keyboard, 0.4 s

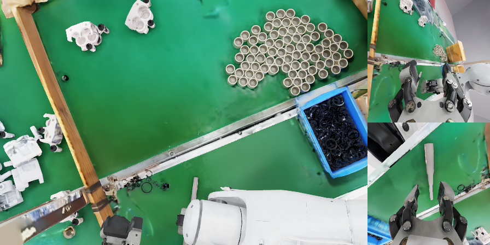R 18 741 -214, -12 95 -28, -98 -7 19, 48. L -120 599 -168, 15 34 93, 62 -76 18, 61. Camera 820, -1 100 4, 100 1 0

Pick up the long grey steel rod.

R> a5 f27 s7 x1 L> x1
